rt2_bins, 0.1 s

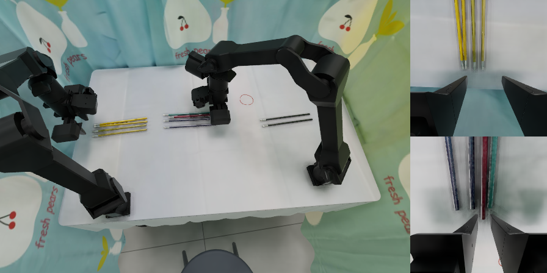R 275 -31 22, -2 -3 -100, 100 -8 -2, 18. L 252 408 76, -4 -1 -100, -100 0 4, 50. Camera -125 73 634, 45 -7 -89, -15 -99 0

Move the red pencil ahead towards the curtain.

0 128 128 126 128 128 128 202 128 128 128 128 128 128 105
